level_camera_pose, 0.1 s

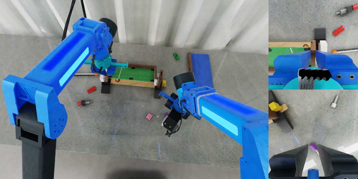R 165 678 201, -4 98 18, 83 14 -55, 22. L -109 605 317, 1 100 1, -99 1 11, 10. Camera 750, 0 92 38, 100 0 0
R541669300496598518583514445022 L473651329501600501401501511010

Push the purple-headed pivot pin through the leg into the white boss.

R539673298497600508597504477021 L473651329501600501401500511000
